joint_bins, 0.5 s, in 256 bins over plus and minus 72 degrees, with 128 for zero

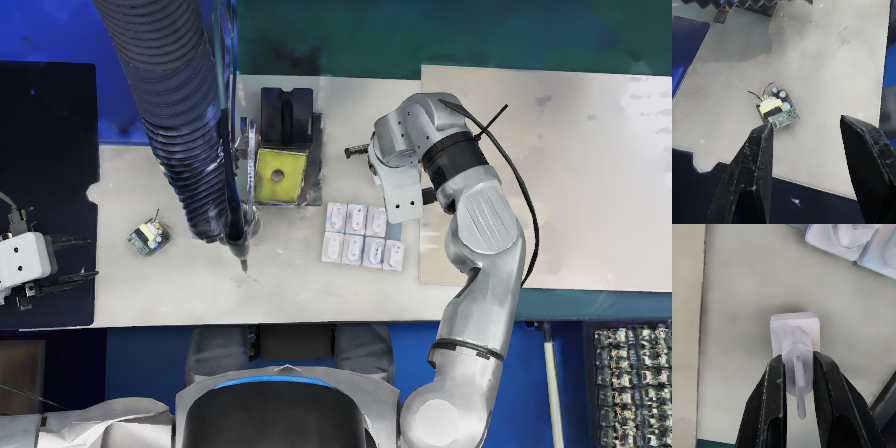R joints -80 -33 77 50 -60 -73 29, 310 -136 34, -1 -2 -100, -21 98 -2, 13. L joints -7 110 -56 8 -68 -44 -63, 177 245 123, 19 -74 -65, -97 -26 1, 34. Camera 142 -4 857, 10 -8 -99, -1 -100 8

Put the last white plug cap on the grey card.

135 92 126 72 188 159 185 0 128 128 128 128 128 128 128 105
